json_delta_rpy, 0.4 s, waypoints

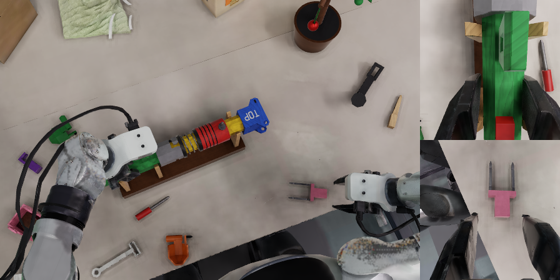R 140 -224 47, 32 58 -75, 91 -40 8, 39. L 314 130 85, 2 -33 -95, -100 -7 0, 30. Camera 66 65 940, 28 -10 -96, -33 -94 0

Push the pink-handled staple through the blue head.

{"right": {"position": {"x": 1.2, "y": -4.5, "z": -1.1}, "rotation": {"roll": 0.0, "pitch": 0.4, "yaw": -1.4}, "grip": 0.48}, "left": {"position": {"x": -1.1, "y": -1.9, "z": 0.0}, "rotation": {"roll": 0.0, "pitch": 0.0, "yaw": -0.3}, "grip": 0.00}}
